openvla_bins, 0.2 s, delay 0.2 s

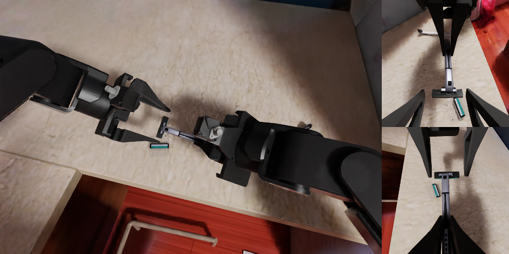R 20 25 420, -68 -10 73, 32 -93 17, 11. L -58 -5 427, 81 35 47, -30 94 -17, 56. Camera 456, -1 -56 -83

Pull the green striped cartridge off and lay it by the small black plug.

128 128 128 128 128 128 0 128 128 128 128 128 128 140
